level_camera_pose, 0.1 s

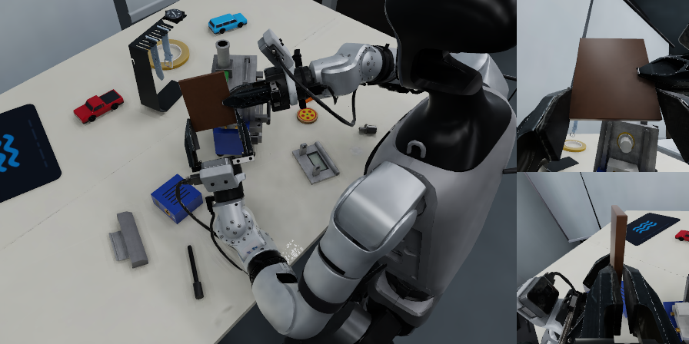R -46 475 515, -98 17 -13, -7 33 94, 7. L -73 504 497, -20 -64 74, 98 -17 11, 72. Camera 711, 0 79 61, 100 0 0
R488619379402517487493533594007 L482626374480436574598483511072

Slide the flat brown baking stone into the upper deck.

R489619379402516487493532594000 L482626374480436574598483511031
